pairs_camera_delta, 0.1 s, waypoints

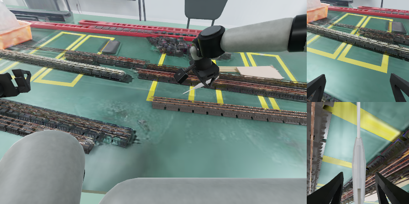R 208 -80 600, 36 57 74, -27 -69 67, 44. L -443 -83 474, -17 -50 85, 98 -12 13, 89. Base. Camera 442, 0 -70 -72

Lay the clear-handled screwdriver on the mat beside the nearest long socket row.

R: position x=+0 y=+0 z=+1 rotation rx=+0.2 ry=+0.2 rz=+0.0 grip=+1 | L: position x=+0 y=+0 z=+0 rotation rx=+0.3 ry=+0.5 rz=+0.7 | base forward=-1 left=+0 turn_left=+0.0
